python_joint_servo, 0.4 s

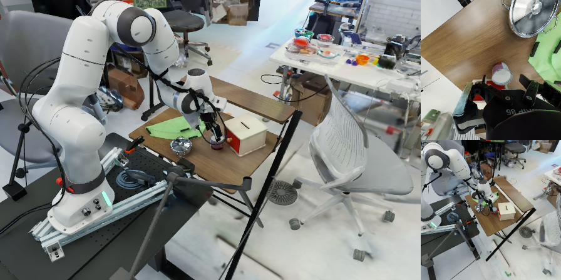R joints 1 31 -9 -130 -2 174 18, 570 -89 76, 20 -10 -98, 41 91 -1, 90. Camera -321 -773 975, 61 48 -64, 62 -79 0
arm.servo_j([0.018, 0.542, -0.158, -2.275, -0.027, 3.029, 0.322])
arm.gripper.move(0.090)

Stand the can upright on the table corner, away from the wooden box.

arm.servo_j([-0.028, 0.696, -0.119, -2.165, -0.018, 3.084, 0.313])
arm.gripper.move(0.091)
